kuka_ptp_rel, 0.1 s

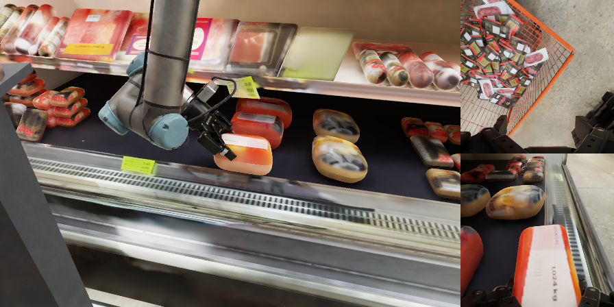R joints -50 -5 113 -228 -129 228, -402 -533 78, -70 25 -67, 33 94 1, 70. L joints 72 -126 111 -102 -81 -16, 379 312 796, 47 1 -88, 0 100 2, 87. Camera -295 124 508, -12 -82 -55, -99 14 0

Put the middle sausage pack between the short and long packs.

R: PTP_REL {A1 0.40, A2 -0.03, A3 -0.62, A4 0.92, A5 -0.22, A6 0.45}
R: GRIP(29.8)
